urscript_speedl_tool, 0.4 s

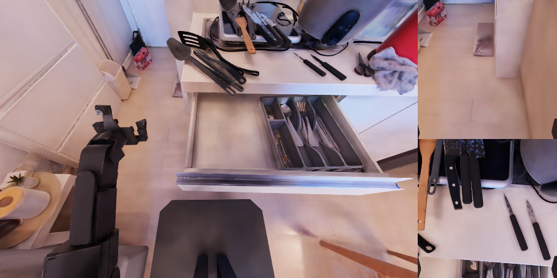R 296 -3 415, -3 82 58, 100 0 6, 99. L -279 386 293, -3 37 93, 100 1 2, 99. Base. Camera 282, 1 86 50, 100 -1 0

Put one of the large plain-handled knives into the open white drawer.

speedl(in_tool([0.000, 0.000, 0.000, 0.00, 0.00, 0.00]), a=5) # right
rq_move(10) # right
speedl(in_tool([0.000, 0.000, 0.000, 0.00, 0.00, 0.00]), a=5) # left
rq_move(2) # left
set_base([0.004, 0.001, 0.000])
